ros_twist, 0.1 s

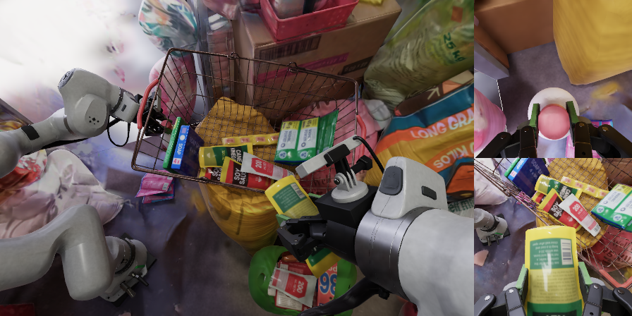R 330 -98 687, 12 52 -85, 93 -35 -8, 62. L 444 418 309, 41 -42 -81, -73 -69 -1, 37. Camera 184 -80 1122, 34 25 -91, 59 -81 0

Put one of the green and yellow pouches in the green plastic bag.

right_twist: {linear: {x: -0.053, y: -0.108, z: -0.076}, angular: {x: -0.10, y: -0.37, z: 0.14}}
right_gripper: {position: 0.023}
left_twist: {linear: {x: 0.043, y: 0.000, z: -0.129}, angular: {x: -0.01, y: -0.01, z: -0.15}}
left_gripper: {position: 0.000}
